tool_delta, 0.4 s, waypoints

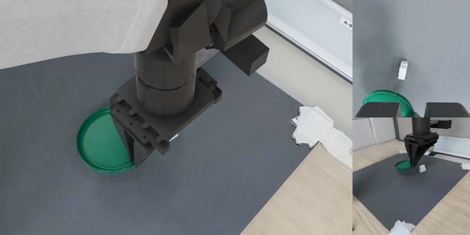R -44 599 259, -2 100 -1, 68 1 -73, 5. Camera 661, 0 89 46, 100 0 0

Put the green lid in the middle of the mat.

R483470519499500504495
